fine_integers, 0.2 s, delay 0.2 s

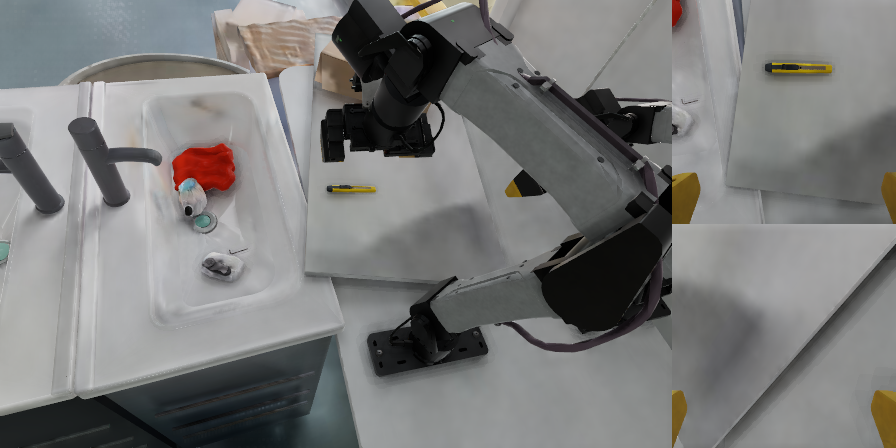R 249 -73 87, 14 62 -77, 42 -74 -52, 94. L 233 276 246, 40 -4 -92, -6 -100 2, 94. Camera -171 467 663, 55 -22 -81, -22 -97 11
24862,-7267,8666,-24406,-4839,-3628,9400,23276,27616,24643,30469,-928,6308,9400

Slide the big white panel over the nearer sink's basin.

30357,-9052,8451,-23530,-8272,-4971,9400,23824,26860,27423,30577,11,7778,9400
